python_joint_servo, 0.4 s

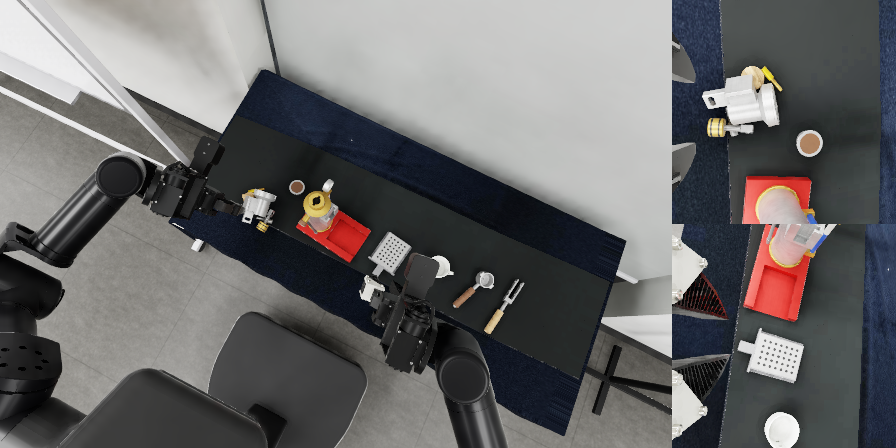R joints -21 -48 30 -120 -125 53 -75, 407 -136 219, 33 19 -92, 14 -98 -15, 37. L joints -17 48 -15 -97 103 73 50, 420 295 202, 27 -12 -95, -4 -99 12, 50. Camera 273 -83 1174, 22 12 -97, 45 -89 -1
right.servo_j([-0.364, -0.830, 0.525, -2.102, -2.177, 0.924, -1.317])
right.gripper.move(0.037)
left.servo_j([-0.295, 0.833, -0.269, -1.701, 1.789, 1.267, 0.867])
left.gripper.move(0.050)

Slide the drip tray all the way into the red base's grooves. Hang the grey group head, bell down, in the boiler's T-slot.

right.servo_j([-0.403, -0.794, 0.621, -2.074, -2.171, 0.863, -1.347])
right.gripper.move(0.036)
left.servo_j([-0.225, 0.812, -0.345, -1.740, 1.757, 1.156, 0.948])
